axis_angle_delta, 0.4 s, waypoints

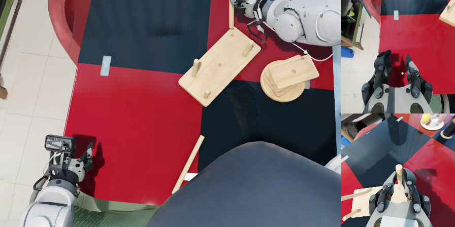R 565 -496 181, 86 6 -51, 6 -100 -2, 14. L 458 141 130, 60 -56 -57, -68 -73 0, 35. Camera 192 19 997, 22 -16 -96, -59 -81 0

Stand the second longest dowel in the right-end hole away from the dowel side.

right position: -2.1 -0.2 -3.2; rotation: 0.03 0.99 -0.12 0.7; gripper: 0.0
left position: 0.0 0.0 0.0; rotation: 0.40 -0.09 0.91 0.2; gripper: 3.6
